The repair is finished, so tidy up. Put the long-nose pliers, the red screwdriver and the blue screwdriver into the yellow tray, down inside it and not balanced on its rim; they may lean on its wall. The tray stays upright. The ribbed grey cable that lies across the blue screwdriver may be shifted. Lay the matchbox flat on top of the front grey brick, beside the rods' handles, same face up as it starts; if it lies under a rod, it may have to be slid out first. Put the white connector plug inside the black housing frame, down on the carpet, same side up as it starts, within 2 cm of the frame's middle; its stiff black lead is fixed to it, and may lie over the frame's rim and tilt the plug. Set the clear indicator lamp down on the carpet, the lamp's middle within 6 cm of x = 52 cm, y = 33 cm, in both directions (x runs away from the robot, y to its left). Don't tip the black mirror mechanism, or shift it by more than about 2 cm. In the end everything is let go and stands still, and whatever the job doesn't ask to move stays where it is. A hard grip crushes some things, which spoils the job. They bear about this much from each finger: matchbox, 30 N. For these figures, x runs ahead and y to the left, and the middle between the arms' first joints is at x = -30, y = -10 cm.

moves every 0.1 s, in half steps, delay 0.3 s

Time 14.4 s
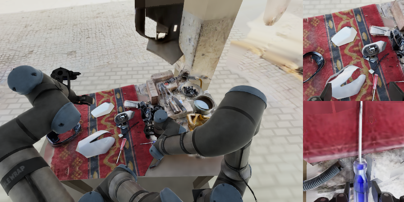C549 R511747373500600500488500599032 L417633366499589546600499503087

R500482498500500500478
R498464498500500500478
R498446498
R498430500
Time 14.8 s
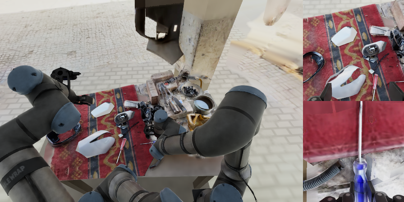C549 R511747373500600500488500599022 L417633366499589546600499503087

R498442502
R498458502
R498474502
R498486502
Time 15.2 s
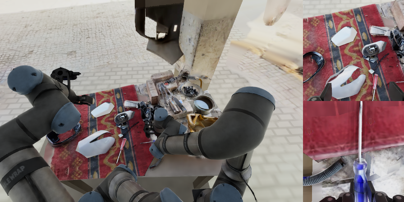C549 R511741373500600500488500599022 L417633366499589546600499503087

R498494502
hold
hold
hold
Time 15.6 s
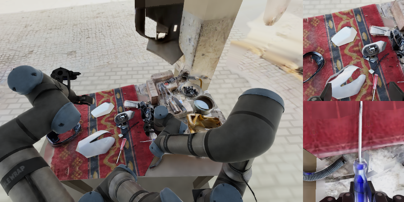C549 R511737373500600500488500599022 L417633366499589546600499503087

hold
R520478501502502500490
R540456504504504503490
R582424509508506503490
R619402513509510506490
R655400519511512506490
R681408521513514506490
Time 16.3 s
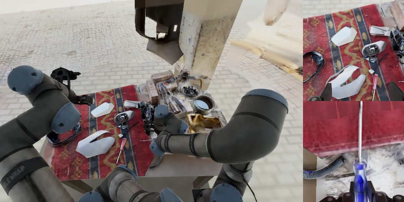C549 R512735374500600501488499599022 L417633366499589546600499503087

R703430523513514506490
R715452523513514506490
R723468524513514506490
R725480524513514506490
